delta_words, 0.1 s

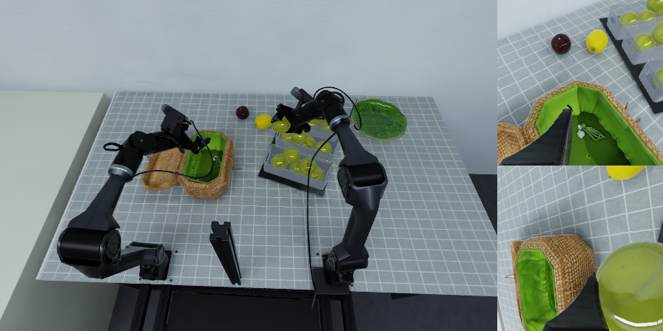R 110 727 613, -54 79 28, 77 60 -19, 62. L -177 663 524, 52 58 63, 79 -4 -61, 91. Camera 934, -1 86 52, 100 1 0

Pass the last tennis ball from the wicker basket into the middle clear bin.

R right 93 up 1 away 13 cw 7 tipright 21 close 32 L left 22 down 4 near 2 tipaway 1 ccw 4 tipleft 2 open 1
